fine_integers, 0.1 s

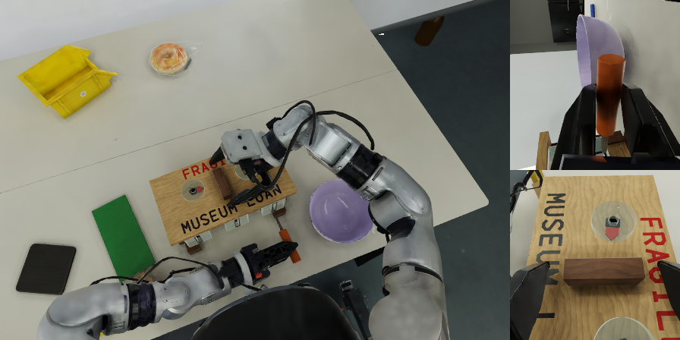R 316 -17 147, -5 83 -56, 100 6 0, 82. L 181 -98 63, 8 -97 -25, -2 25 -97, 17. Camera 82 8 688, 40 -14 -91, -34 -94 0
31620,-1718,14660,-15782,-16738,-8388,8240,18105,-9787,6314,-929,24404,-18911,1651

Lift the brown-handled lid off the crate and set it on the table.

31462,-1590,14210,-15831,-16872,-8330,7868,18128,-9788,6302,-928,24402,-18910,0
